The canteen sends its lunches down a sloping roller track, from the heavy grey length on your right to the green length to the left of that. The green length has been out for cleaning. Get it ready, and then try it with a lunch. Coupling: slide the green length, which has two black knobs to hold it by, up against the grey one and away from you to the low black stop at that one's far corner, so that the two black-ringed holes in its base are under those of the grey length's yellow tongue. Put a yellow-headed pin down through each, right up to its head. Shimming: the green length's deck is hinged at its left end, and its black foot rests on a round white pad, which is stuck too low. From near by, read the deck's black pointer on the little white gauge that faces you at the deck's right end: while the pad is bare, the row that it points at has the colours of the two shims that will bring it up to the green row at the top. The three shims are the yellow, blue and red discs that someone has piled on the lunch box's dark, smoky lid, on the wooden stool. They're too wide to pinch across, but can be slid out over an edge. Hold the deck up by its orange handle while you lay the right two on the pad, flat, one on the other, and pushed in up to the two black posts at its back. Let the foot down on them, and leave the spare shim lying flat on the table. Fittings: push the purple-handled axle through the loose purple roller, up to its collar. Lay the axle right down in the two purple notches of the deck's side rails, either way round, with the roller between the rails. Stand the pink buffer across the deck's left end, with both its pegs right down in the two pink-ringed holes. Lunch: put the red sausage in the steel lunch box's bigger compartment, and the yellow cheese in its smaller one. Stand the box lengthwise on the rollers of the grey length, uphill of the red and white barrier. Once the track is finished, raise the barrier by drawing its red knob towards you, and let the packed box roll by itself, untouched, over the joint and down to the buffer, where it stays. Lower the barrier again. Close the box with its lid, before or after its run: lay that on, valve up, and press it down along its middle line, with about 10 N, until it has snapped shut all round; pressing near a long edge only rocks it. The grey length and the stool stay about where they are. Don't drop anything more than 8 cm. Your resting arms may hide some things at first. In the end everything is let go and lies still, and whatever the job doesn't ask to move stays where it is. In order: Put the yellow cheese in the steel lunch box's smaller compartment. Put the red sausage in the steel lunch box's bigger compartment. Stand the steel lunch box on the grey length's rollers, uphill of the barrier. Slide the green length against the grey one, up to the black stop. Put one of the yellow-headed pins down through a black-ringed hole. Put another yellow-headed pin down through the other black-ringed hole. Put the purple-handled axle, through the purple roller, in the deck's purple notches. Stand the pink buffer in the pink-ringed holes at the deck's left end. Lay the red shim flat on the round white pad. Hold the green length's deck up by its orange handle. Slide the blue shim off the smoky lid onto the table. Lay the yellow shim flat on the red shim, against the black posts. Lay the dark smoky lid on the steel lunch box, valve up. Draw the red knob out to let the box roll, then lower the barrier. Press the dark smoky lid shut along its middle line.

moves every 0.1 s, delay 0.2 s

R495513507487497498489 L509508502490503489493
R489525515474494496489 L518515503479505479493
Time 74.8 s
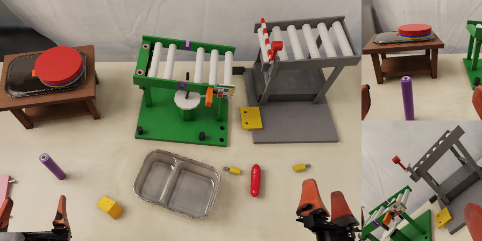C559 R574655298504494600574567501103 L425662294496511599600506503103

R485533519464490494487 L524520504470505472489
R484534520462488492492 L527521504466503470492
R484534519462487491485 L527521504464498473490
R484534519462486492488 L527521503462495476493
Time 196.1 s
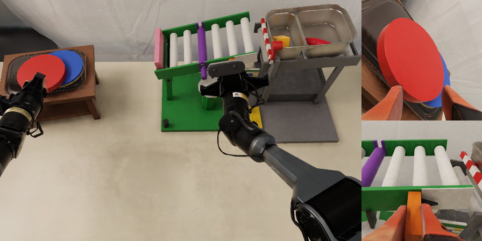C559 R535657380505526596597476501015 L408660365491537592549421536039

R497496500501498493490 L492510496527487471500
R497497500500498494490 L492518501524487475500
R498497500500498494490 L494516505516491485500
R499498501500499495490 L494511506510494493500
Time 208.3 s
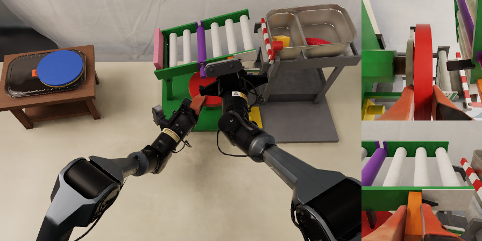C559 R534655380505525597596471503015 L515683374556497583499400497016

R500503500 L502508509
R500502500 L502507508
R500502500 L501507506
R500502500 L502506503
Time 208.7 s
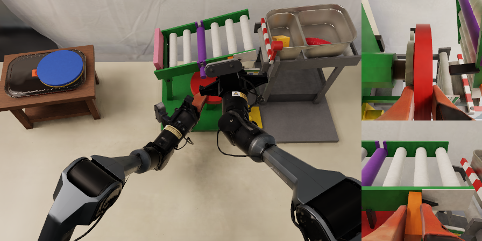C559 R534655380505525597596471503015 L516683376555498583499400498016

R500502500 L502506501
R500502500 L502506501
R500502500 L502506501
R500502500 L502506501
L502506501
R500502500 L502506501
R500502500 L502506500499501501525
R500502500 L501506499499501501525
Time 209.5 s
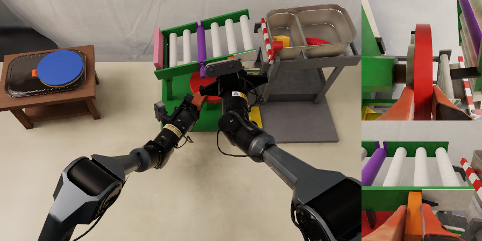C559 R534655380505525597596471503015 L516683377555498584499400498016

R500502500 L501506499498500501519
R500502500 L500512498497500502500
R500502500 L499515498496500503500
R500502500 L499515499496500503500
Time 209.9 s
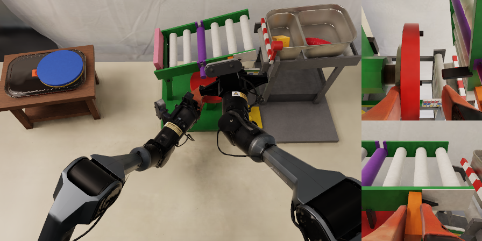C559 R534655380505525597596471503015 L516681378555495583498400495039

R500502500 L489515486496500503500
R500502500 L480515473496500503500
R500502500 L466505469494501510523
R500502500 L457493473493502516523
R500502500 L447481484493500523540
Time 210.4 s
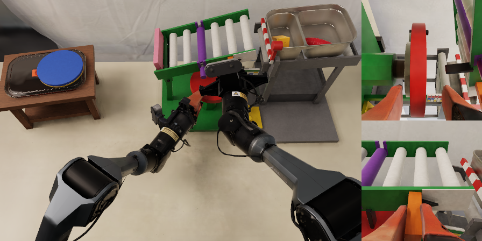C559 R534655380505525597596471503015 L513682372555499583500400498044

R500502500 L440478492493499527529
R500502500 L436484500494496530516
R500502500 L434490504494494531500
R500502500 L432496509493493537500
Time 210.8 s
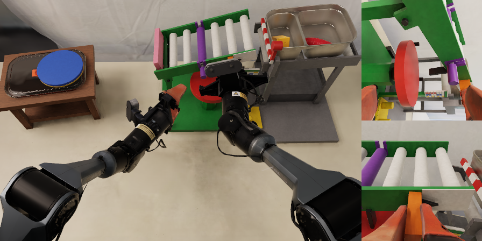C559 R534655380505525597596471503015 L497671367554514583521402503088

R500502500 L431499512492493542500
R500502500 L430499516492491543500
R500502500 L429497518493489543500
R500502500 L428497520492487542500
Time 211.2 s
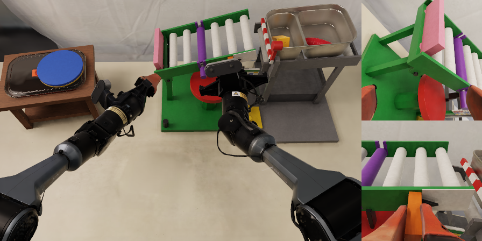C559 R534655380505525597596471503015 L476664370539536585556418509089

R500502500 L426497521491485543500
R500502500 L428498521490483543500
R500502500 L431503521488482544500
R500502500 L435508521488481537500
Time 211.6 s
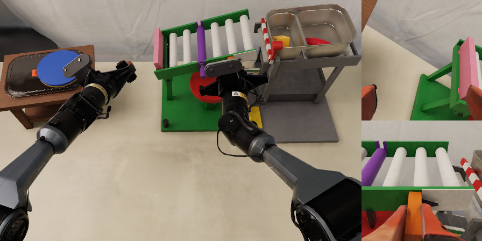C559 R534655380505525597596471503015 L456658378509552585584451521089

R500502500 L438510522489480531500
R500502500 L442513525491479527500
R500502500 L443515528492478526500
R500502500 L445518530494476526500
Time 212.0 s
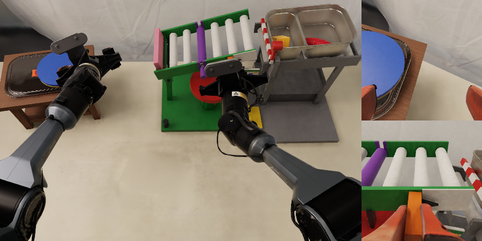C559 R534655380505525597596471503015 L436657387469555577590491543089

R500502500 L447519531495474525500
R500502500 L462516518496481517500
R500502500 L476513504496488510500
R500502500 L485508496497493505500
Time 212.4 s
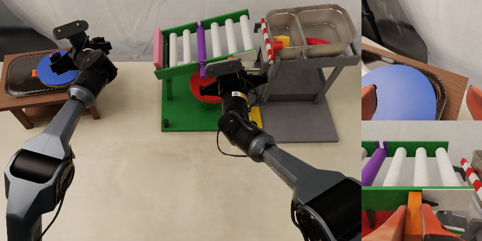C559 R534655380505525597596471503015 L424660398443547567580512559089

R500502500 L490504496498496502500
R500502500 L491506496498496502500
R500502500 L491507497498496502500
R500502500 L492506497498497501500
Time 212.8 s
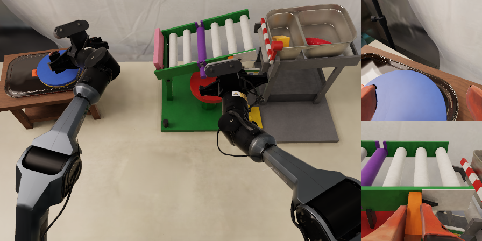C559 R534655380505525597596471503015 L421661399438545564576517562089

R500502500 L494505498
R500502500 L497503499
R500502500 L499503499
R500502500 L500502499
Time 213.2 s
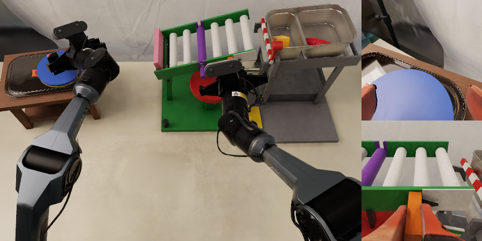C559 R534655380505525597596471503015 L419662399436545562575518564089

R500502500 L500502500
R500502500
R500502500
R500502500
R500502500 L500509499502498498500
R500502500 L499516498505496496500
R500502500 L499521497507495494500
R500502500 L500520498509495493500
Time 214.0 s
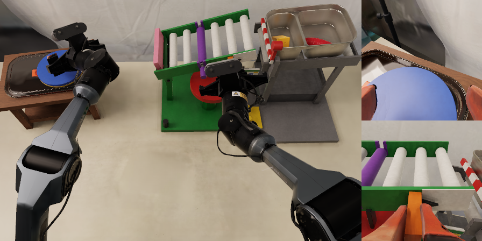C559 R534655380505525597596471503015 L418664398435546560574518565089

R500502500 L502510500507498494500
R500502500 L503501502506500496500
R500502500 L504500502503501498500
R500502500 L504500502
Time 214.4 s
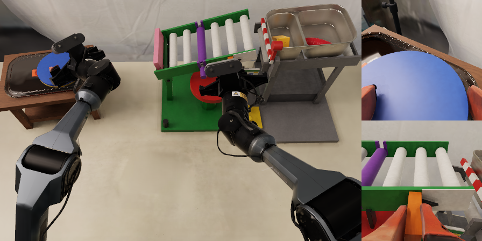C559 R534655380505525597596471503015 L417670396433545559570511571089

R500502500 L496501494
R500502500 L488501487
R500502500 L480502481
R500502500 L475502479
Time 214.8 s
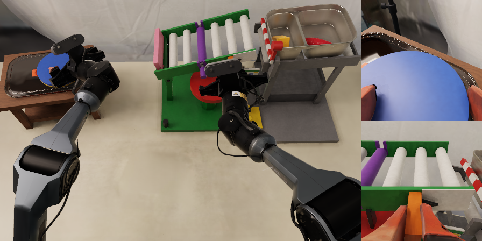C559 R534655380505525597596470503015 L417670395434544561571509570089

R500502500 L472502478
R500502500 L472502478
R500502500 L481502485
R500502500 L489502492
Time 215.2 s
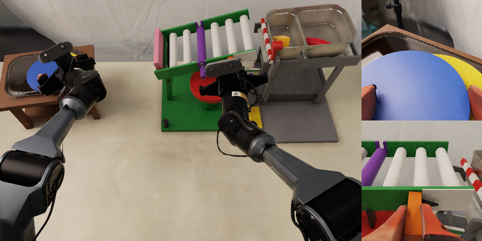C559 R534655380505525597596470503015 L410670389435544562572508569090

R500502500 L496493497
R500502500 L499484499
R500502500 L499477499
R500502500 L499470500
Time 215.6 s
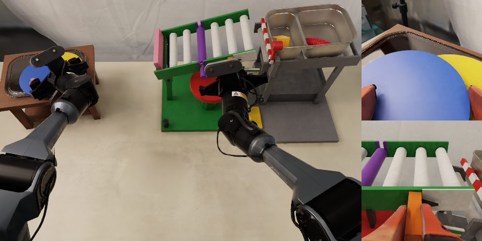C559 R534655380505525597596470503015 L407670386435545562572508569090

R500502500 L500475491504504487486
R500502500 L500484483506509475486
R500502500 L501491477511511465480
R500502500 L503495477515512461487
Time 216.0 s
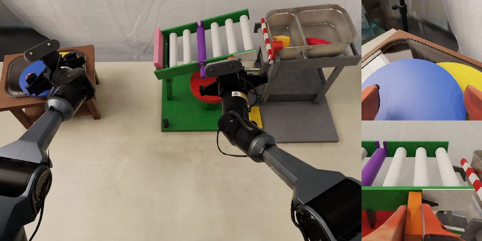C559 R534655380505525597595470503015 L407664384439549563573503568081

R500502500 L506496476520510459479
R500502500 L508494476523508458485
R500502500 L508492475527504458475
R500502500 L507489475530500458481
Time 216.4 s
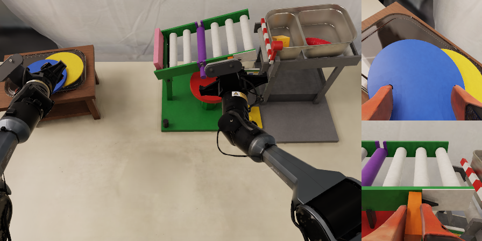C559 R534655380505525597595470503015 L406664375469557576571461558055

R500502500 L505488475532496460488
R500502500 L502486475533493463500
R500502500 L499490481533491467500
R500502500 L499495487532489471500
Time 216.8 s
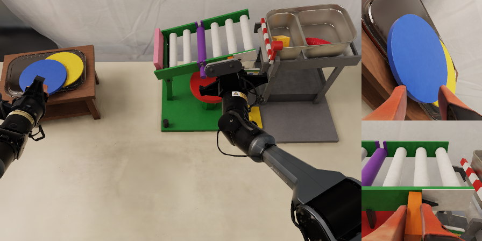C559 R534655380505525597595470503015 L407665365491541591540418541031

R500502500 L497502496529488476500
R500502500 L495511502525487481500
R500502500 L497510506517491489500
R500502500 L497506507510495495500
